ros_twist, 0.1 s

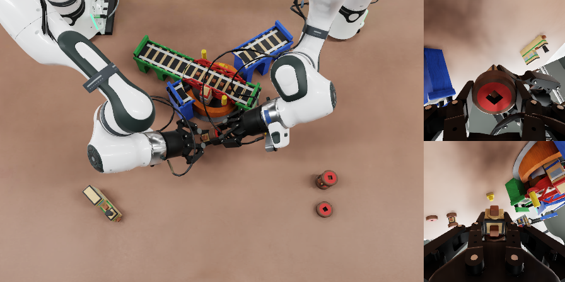R 535 -8 163, -36 72 -60, -93 -25 27, 32. L 532 23 179, 7 -81 -58, 91 -19 37, 52. Camera 859 22 1059, -33 -1 -94, 0 100 -1

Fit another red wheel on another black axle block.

right_twist: {linear: {x: 0.003, y: -0.020, z: -0.016}, angular: {x: 0.00, y: 0.00, z: 0.00}}
right_gripper: {position: 0.000}
left_twist: {linear: {x: -0.001, y: -0.005, z: -0.007}, angular: {x: 0.00, y: 0.00, z: 0.00}}
left_gripper: {position: 0.012}
